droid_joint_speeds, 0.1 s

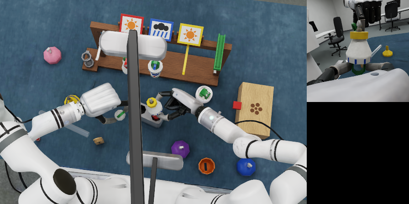R joints 36 -84 22 -107 -65 26 13, 285 18 171, -39 91 -15, 90 35 -24, 25, tips -1 95 124, -16 117 151, -14 79 81, -30 80 71, -46 83 61. L joints -54 -60 28 -112 100 78 7, 252 131 204, -27 -55 -79, 67 -70 26, 34, tips 1 89 127, 20 121 148, 18 80 81, 34 81 71, 54 79 71. Camera -4 -1 1354, 26 3 -97, 11 -99 0

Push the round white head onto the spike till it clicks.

[0.00, 0.00, 0.00, 0.00, 0.00, 0.00, 0.00, 1.00, 0.000, 0.000, 0.000, 0.000, 0.000, 0.000, 0.000, 0.000, 0.000, 0.000, 0.000, 0.000, 0.000, 0.000, 0.000, -0.24, -0.19, -0.13, 0.66, 0.13, 0.21, -1.26, 1.00, 0.000, 0.000, 0.000, 0.000, 0.000, 0.000, 0.000, 0.000, 0.000, 0.000, 0.000, 0.000, 0.000, 0.000, 0.000]
